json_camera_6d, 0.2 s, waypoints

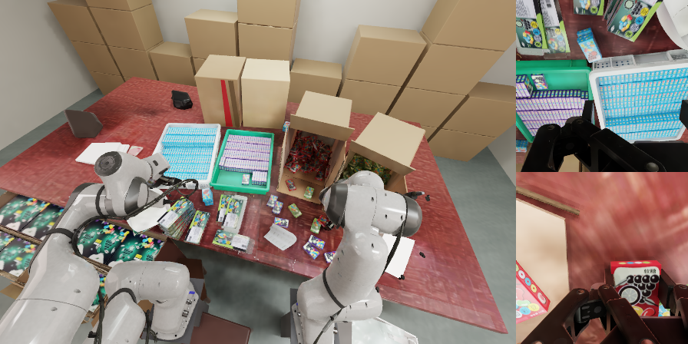R 402 307 1137, -19 56 81, -71 49 -51, 46. L -379 46 838, 0 20 98, -99 -12 3, 88. Camera 1078, 2 -64 -77
{"right": {"position": [0.402, 0.307, 1.137], "rotation": [0.680, 0.667, -0.305, -0.709, 0.492, -0.505], "gripper": 0.046}, "left": {"position": [-0.379, 0.046, 0.838], "rotation": [-0.119, 0.973, -0.196, -0.993, -0.116, 0.027], "gripper": 0.088}}

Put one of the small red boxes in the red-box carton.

{"right": {"position": [0.403, 0.287, 1.112], "rotation": [0.679, 0.667, -0.306, -0.710, 0.490, -0.506], "gripper": 0.005}, "left": {"position": [-0.379, 0.046, 0.838], "rotation": [-0.119, 0.973, -0.196, -0.993, -0.116, 0.026], "gripper": 0.088}}
